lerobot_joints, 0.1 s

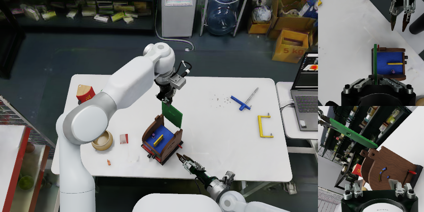R joints -23 18 -61 121 113 24 -5, 404 -80 180, 72 64 -29, 14 -53 -83, 62. L joints 125 87 -79 -53 -51 -5 78, 577 -21 326, -8 -10 -99, -76 65 -1, 6. Camera 48 -13 1338, 46 3 -89, 3 -100 -2
{"right_j1.pos": -22.9, "right_j2.pos": 18.2, "right_j3.pos": -61.3, "right_j4.pos": 121.4, "right_j5.pos": 112.9, "right_j6.pos": 24.2, "right_j7.pos": -5.1, "right_grip.pos": 69, "left_j1.pos": 125.3, "left_j2.pos": 87.2, "left_j3.pos": -79.3, "left_j4.pos": -53.0, "left_j5.pos": -50.9, "left_j6.pos": -5.4, "left_j7.pos": 78.2, "left_grip.pos": 7}

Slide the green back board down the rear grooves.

{"right_j1.pos": -22.9, "right_j2.pos": 18.2, "right_j3.pos": -61.3, "right_j4.pos": 121.4, "right_j5.pos": 112.9, "right_j6.pos": 24.3, "right_j7.pos": -5.1, "right_grip.pos": 70, "left_j1.pos": 125.6, "left_j2.pos": 87.1, "left_j3.pos": -79.1, "left_j4.pos": -53.5, "left_j5.pos": -50.7, "left_j6.pos": -5.2, "left_j7.pos": 77.6, "left_grip.pos": 0}
